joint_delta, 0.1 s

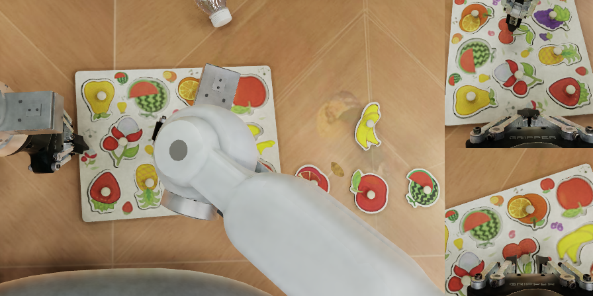R joints -40 76 -34 57 95 -19 52, 443 -107 25, 23 -7 -97, -29 -96 0, 25. L joints 30 -75 42 -38 2 4 43, 427 34 18, -1 -43 -90, -100 2 0, 0. Camera 300 -4 846, 15 -19 -97, -3 -98 18

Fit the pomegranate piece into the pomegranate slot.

R493476508544512499519501 L502500501500500503500500
